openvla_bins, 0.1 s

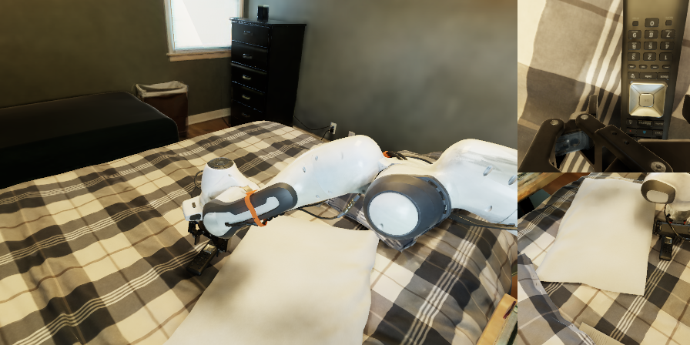R -168 250 936, -19 80 57, 89 39 -25, 81. Camera 715, 5 -86 -51

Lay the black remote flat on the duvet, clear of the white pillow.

132 113 118 128 128 128 232
